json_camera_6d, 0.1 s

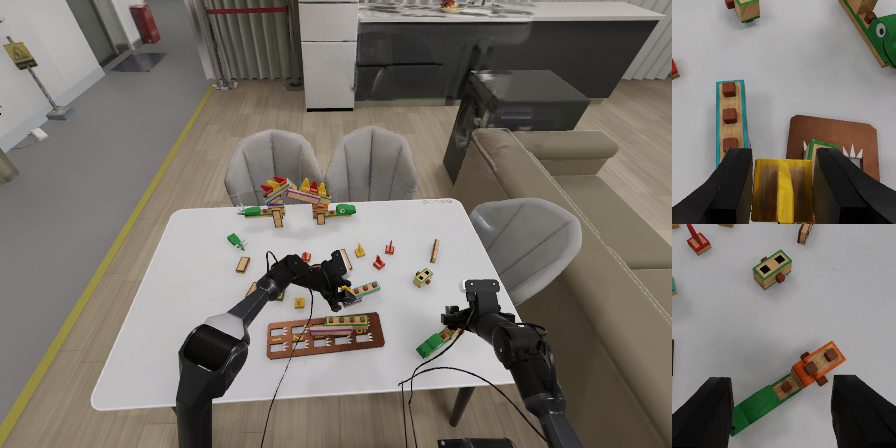R 309 209 733, 0 3 100, 100 -1 0, 50. L 36 192 869, 69 38 61, 22 70 -68, 30. Camera 907, 0 -69 -72
{"right": {"position": [0.309, 0.209, 0.733], "rotation": [-0.013, -1.000, 0.027, 1.000, -0.013, -0.004], "gripper": 0.050}, "left": {"position": [0.036, 0.192, 0.869], "rotation": [0.687, -0.605, -0.403, 0.216, 0.700, -0.681], "gripper": 0.030}}

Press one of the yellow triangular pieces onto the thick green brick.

{"right": {"position": [0.309, 0.209, 0.733], "rotation": [-0.014, -1.000, 0.025, 1.000, -0.014, -0.005], "gripper": 0.051}, "left": {"position": [0.049, 0.219, 0.859], "rotation": [0.707, -0.530, -0.468, 0.076, 0.716, -0.694], "gripper": 0.000}}
